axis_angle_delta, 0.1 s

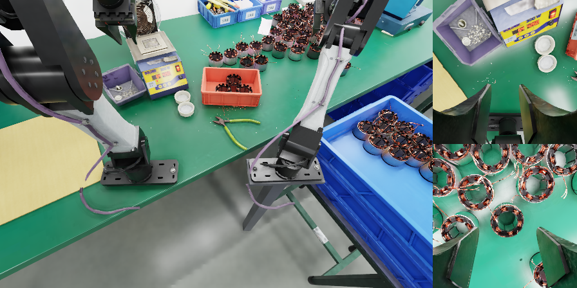R 548 -445 102, 61 -6 -79, -5 -100 3, 74. L 268 215 242, 47 1 -88, 1 -100 0, 34. Camera -253 17 544, 54 -4 -84, -4 -100 2

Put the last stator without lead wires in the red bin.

right position: 0.2 0.0 -2.7; rotation: 0.28 0.52 -0.81 3.6; gripper: 7.5
left position: 0.0 0.0 0.0; gripper: 3.5
